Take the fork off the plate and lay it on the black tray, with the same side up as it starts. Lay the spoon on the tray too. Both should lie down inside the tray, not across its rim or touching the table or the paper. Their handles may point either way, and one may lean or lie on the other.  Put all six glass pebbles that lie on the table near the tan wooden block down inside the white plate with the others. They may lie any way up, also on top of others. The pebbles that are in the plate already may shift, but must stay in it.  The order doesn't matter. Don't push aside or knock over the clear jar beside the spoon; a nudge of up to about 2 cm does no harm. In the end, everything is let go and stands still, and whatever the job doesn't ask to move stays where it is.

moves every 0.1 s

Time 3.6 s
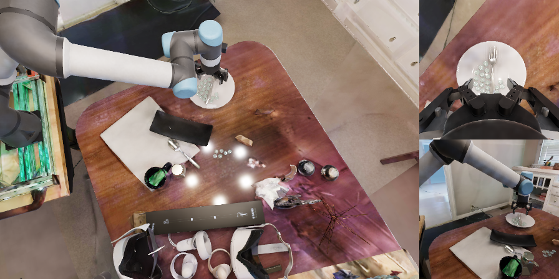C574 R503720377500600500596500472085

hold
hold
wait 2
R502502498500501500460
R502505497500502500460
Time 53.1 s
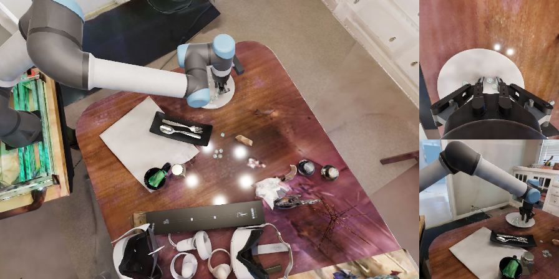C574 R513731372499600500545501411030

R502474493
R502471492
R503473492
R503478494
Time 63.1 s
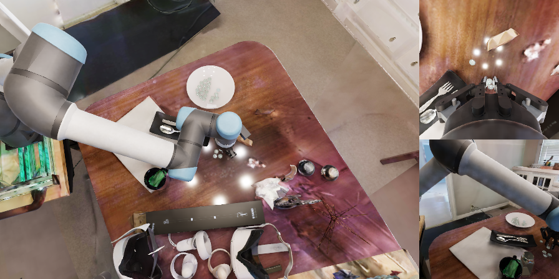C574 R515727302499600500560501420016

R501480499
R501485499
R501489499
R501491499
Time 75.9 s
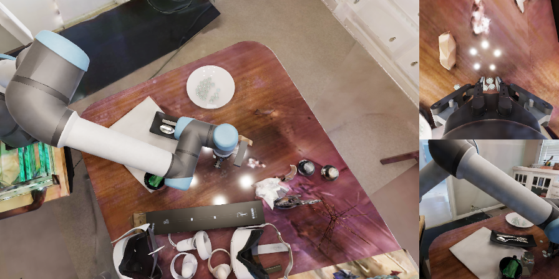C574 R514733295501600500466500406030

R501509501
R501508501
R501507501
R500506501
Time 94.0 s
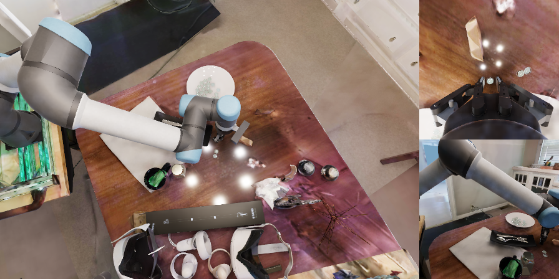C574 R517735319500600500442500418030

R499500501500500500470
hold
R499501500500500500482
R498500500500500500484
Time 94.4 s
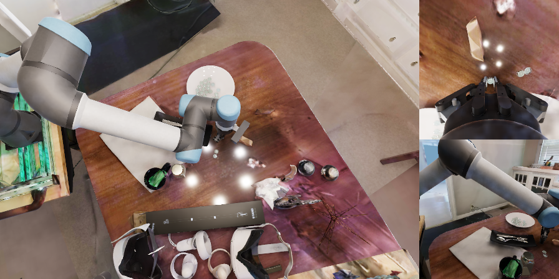C574 R517734319500600500442500418016

R498500500500500500484
R498500500500500500484
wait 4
R498495500
R498490500
R498484502
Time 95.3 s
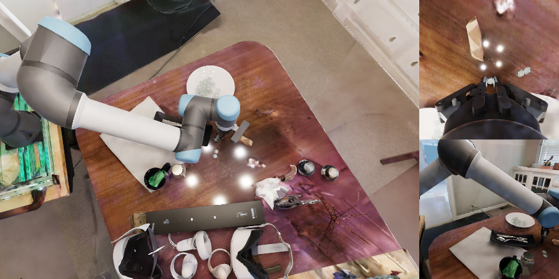C574 R517734319501600500442500418016

R498479505
R498475507
R498473509
R498475509
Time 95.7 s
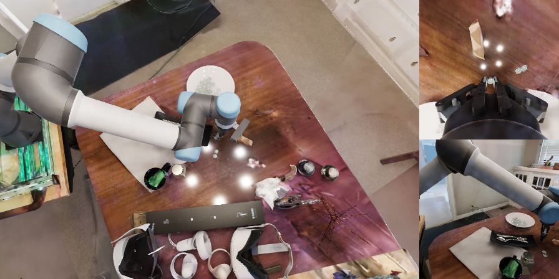C574 R516730320500600500442500419016

R498481507
R499486505
R499490504
R500493503
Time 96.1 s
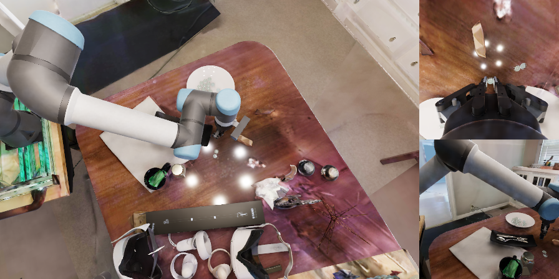C574 R516727321500600500442500419016

R500494503
R500494503
R500495502
R500496502
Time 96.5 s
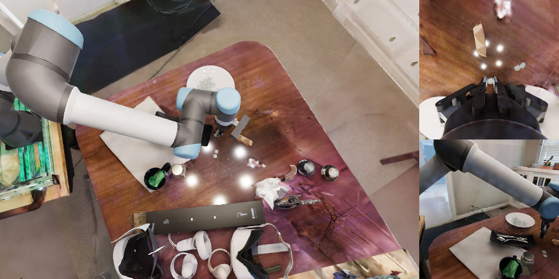C574 R516726321500600500442500418016

R500498501
hold
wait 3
R499501505
R499500522500504500490
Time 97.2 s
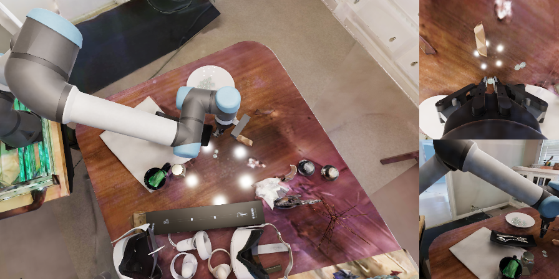C574 R516726322500600500442500418016

R497498546500508500490
R494496572500513500490
R490494596500517500490
R484493612500520500490
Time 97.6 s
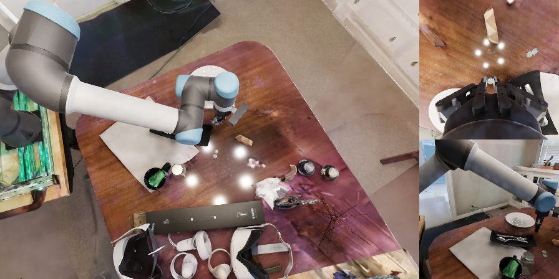C574 R515725337500600500435500424016

R479492619500522500490
R476492616500521500490
R476493602500519500490
R480495579500515500490
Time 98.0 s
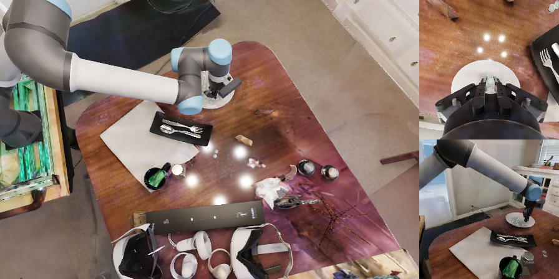C574 R510723364500600500423500437016

R486496552500510500490
R491498531500506500490
R495498516500503500490
R497499507
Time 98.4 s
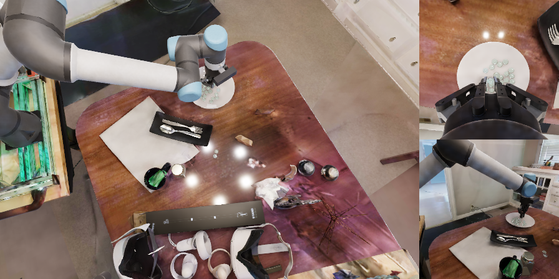C574 R507723374500600500419500442016

R499499503
hold
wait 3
R500506500
R500512500
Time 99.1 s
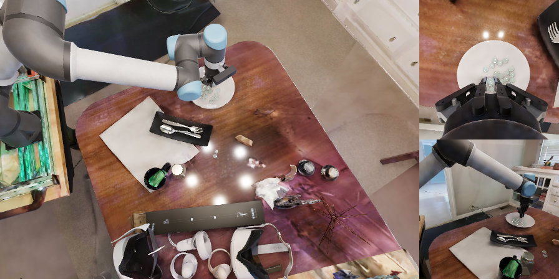C574 R507723375500600500418500442016

R500517500
R500520500
R499522500
R499523500
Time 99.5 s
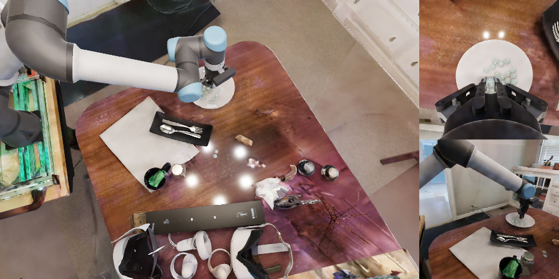C574 R507725375501600500418500442016

R499520500
R499517500
R499515500
R499512500
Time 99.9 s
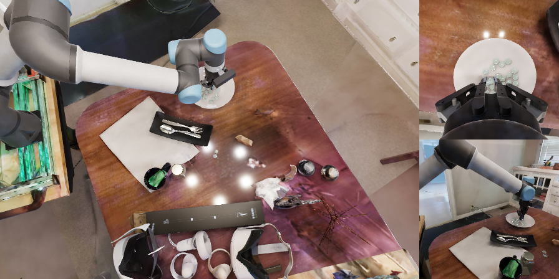C574 R507728375501600500418500442016

R499511499
R499509499500500501514
R499508499500500501514
R499507499500500501514
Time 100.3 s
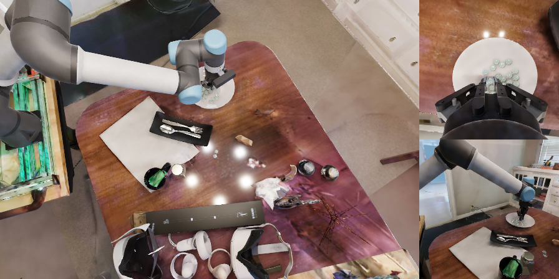C574 R507729375501600500418500442018

R499507499500500501514
R499506500500500501509
R499504500
R499503500
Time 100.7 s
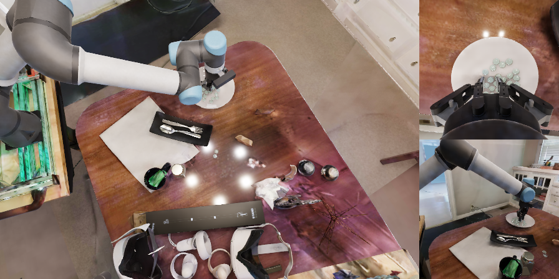C574 R507730375500600500418500442030

R499502500
R499502500
R499502500
R499502500
R499502500
R499497500
R498492500
R498487497
R499481495
R500477493
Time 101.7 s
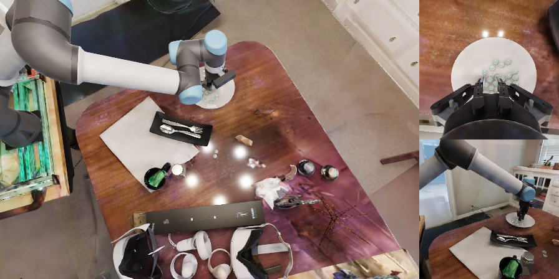C574 R507729374499600499418499442030

R500473492
R501474492
R501479494
R501484496
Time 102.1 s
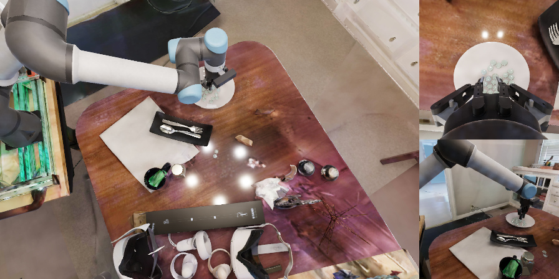C574 R506725373499600499419499442030

R501488498
R501490499
R501492499
R500494500
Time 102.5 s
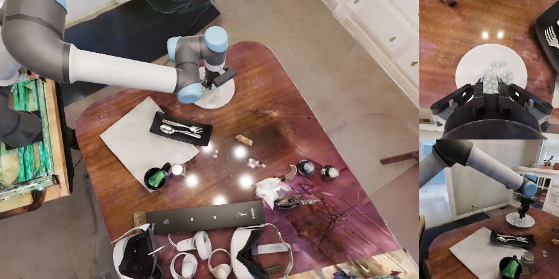C574 R507722372499600499418499442030

R500497500
hold
hold
R500503500
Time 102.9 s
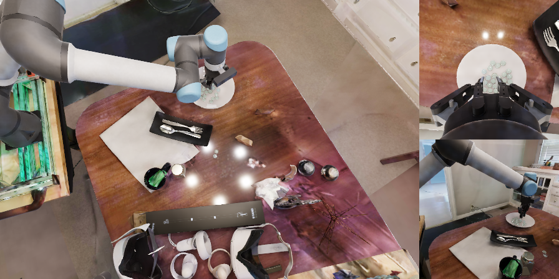C574 R507721372500600500418500442030

R500503500
R500503500
R500502500
R500502500
R500502500
R500502500
R504502478500506500500
R512502422500521500500
R517502351500540500500
R515501361500537500500
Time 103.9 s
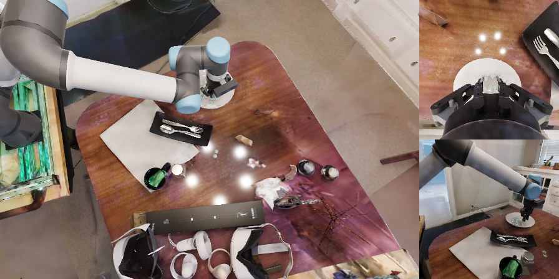C574 R509723357499600500411499454030

R510499390500529499500
R503497360500537499500
R500496394500528499500
R493496361500537499500
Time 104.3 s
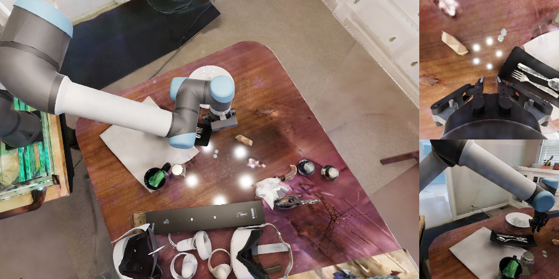C574 R511723326499600500402499481030

R493495393500529499500
R490495400500527499500
R492495431500519499500
R494495456500512500500
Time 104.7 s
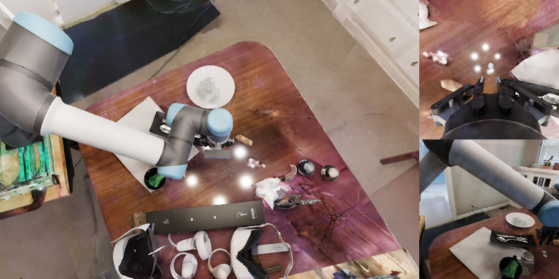C574 R508724302499600500400499504030

R497495475500507500500
R499495488500503500500
R500494495
R500494498
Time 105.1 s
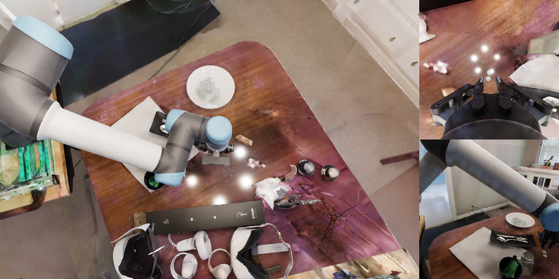C574 R508724298499600500400499508030

R501495499
R501495500
R501497500
R501498501
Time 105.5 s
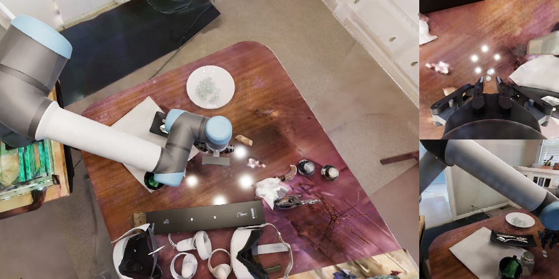C574 R508722297499600500400499508030

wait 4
R499506499
R499511498
R499515497
R499518497
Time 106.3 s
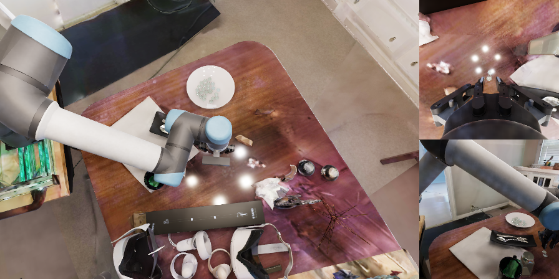C574 R508723297500600500400500508030

R498520496
R498520496
R498519496
R497518497
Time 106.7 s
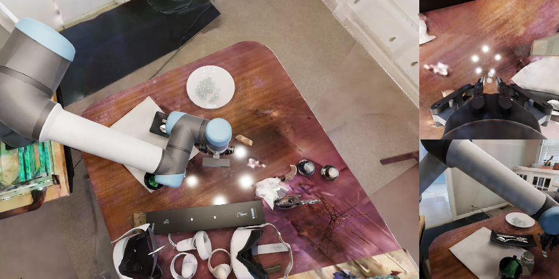C574 R508726296500600500400500508030

R497517497
R497517497
R497516497
R497515497
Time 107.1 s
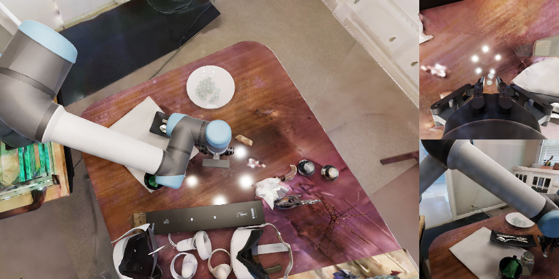C574 R508728296500600500400500508030

R497515497
R497514498
R497513498
R497513498
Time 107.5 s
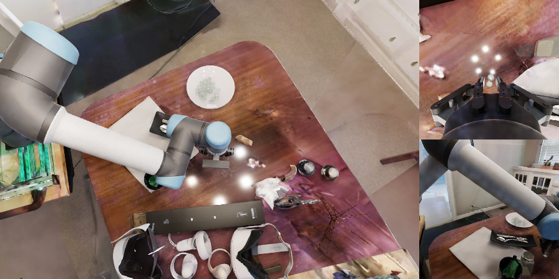C574 R508730296500600500400500508030

R497512498
R497512498
R497512498
R497512498
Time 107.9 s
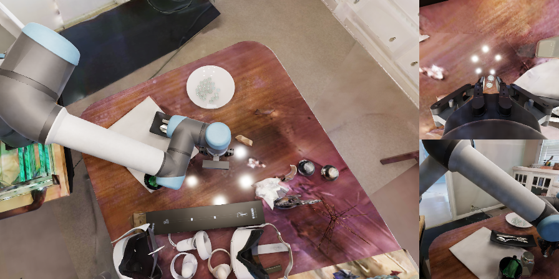C574 R508731295500600500400500508030

R497511498
R497511498
R497511498
R497511498
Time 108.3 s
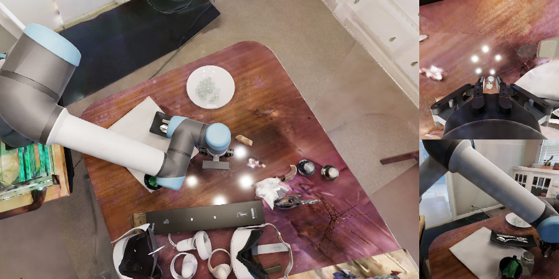C574 R508732295500600500400500508030

R497512498
R497512498
R497511498
R497509499
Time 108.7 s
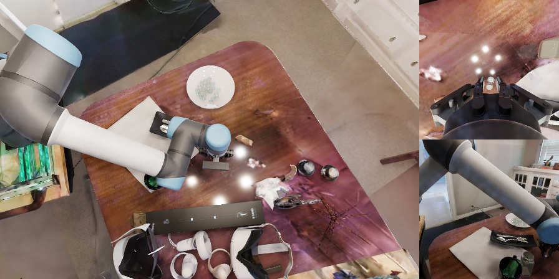C574 R508733295500600500400500508030

R497508499
R497508499
R497507499
R498505499
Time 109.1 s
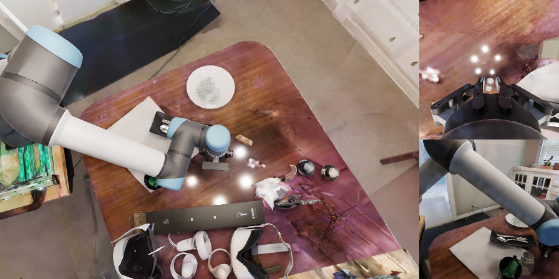C574 R508734295500600500400500508030

R499503500
hold
hold
hold
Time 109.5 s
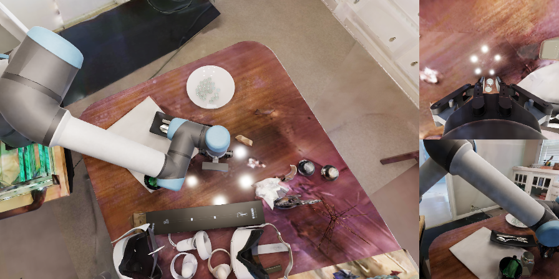C574 R508735294500600500400500508030

R500500500500500500470
R500500500500500500470
R500500500500500500470
hold
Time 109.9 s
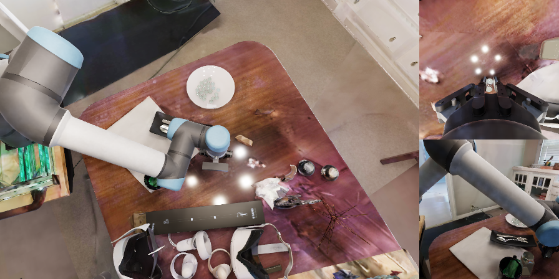C574 R508735294500600500400500508018

R499500500500500500482
R497497501500500500482
R497497501500500500482
R497497501
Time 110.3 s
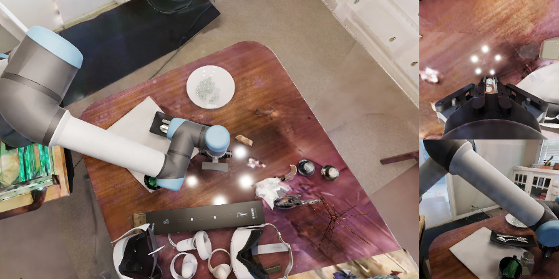C574 R508735294500600500400500508017

R498497501
R498498500
R499497500
R499491500
R499485500
R499480500
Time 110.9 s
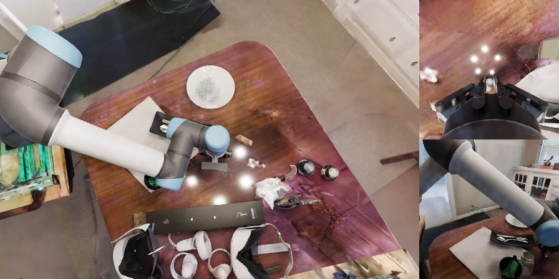C574 R507734295500600500400500508017

R500474500
R501476500
R501474500
R502472499
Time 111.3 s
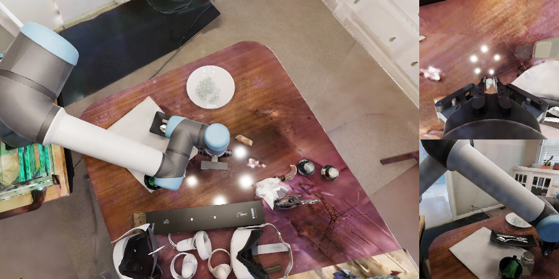C574 R507730295499600500400499508017

R502470499
R503468499
R503472499
R503478499
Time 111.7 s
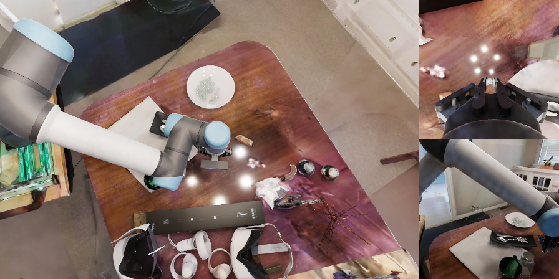C574 R506726295499600500400499508017

R503483499
R503487499
R503489499
R503490499
